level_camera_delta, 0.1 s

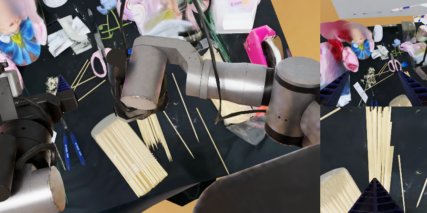R -43 981 188, -10 99 -4, 93 11 34, 1. L -244 765 211, -15 58 80, 98 -3 21, 103. Camera 1009, 0 98 21, 100 0 0

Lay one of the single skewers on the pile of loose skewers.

R500500500500500500499
